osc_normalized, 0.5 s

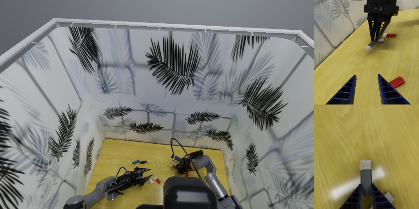R 440 -73 40, 24 50 -83, 91 -41 1, 17. L 374 114 96, 45 -86 -25, -89 -39 -25, 36. Camera -49 74 1251, 68 1 -73, 3 -100 2

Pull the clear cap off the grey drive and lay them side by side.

[-0.107, 0.233, 0.164, -0.103, -0.101, 0.345, 1.00, 0.147, -0.160, -0.006, 0.127, 0.057, -0.374, 0.31]
